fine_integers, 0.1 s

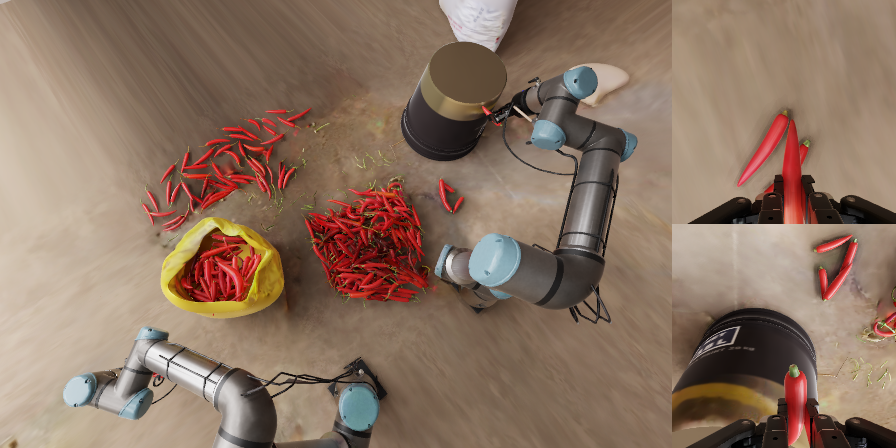R 422 -591 378, 42 -2 -91, 3 100 -1, 17. L 486 817 85, 0 0 -100, -95 32 0, 17. Camera 200 232 1328, 24 -19 -95, -61 -79 0
42221,-59124,37825,382,27044,-178,1688,48586,81715,8538,-18288,25536,-15,1655

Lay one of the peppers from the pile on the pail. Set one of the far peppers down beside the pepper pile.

48408,-64782,40641,1330,27044,-386,1719,48587,81715,8553,-18288,25532,-1,1673
